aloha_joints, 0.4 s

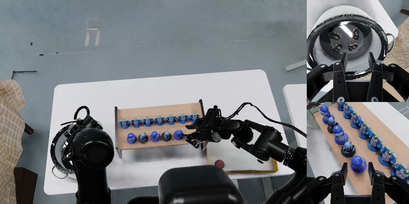R joints 81 -45 -1 98 -91 27 13, 384 -62 226, 28 63 -72, 89 -45 -6, 42. L joints -130 7 100 -98 138 25 -18, 304 384 200, -1 29 -96, -76 63 19, 45. Camera 10 48 1278, 44 3 -90, 1 -100 -2
[-2.262, 0.116, 1.743, -1.716, 2.411, 0.444, -0.308, 0.51, 1.407, -0.782, -0.011, 1.715, -1.581, 0.471, 0.218, 0.48]

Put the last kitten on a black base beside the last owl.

[-2.262, 0.116, 1.743, -1.716, 2.411, 0.444, -0.308, 0.51, 1.396, -0.936, 0.022, 1.820, -1.315, 0.540, 0.020, 0.48]
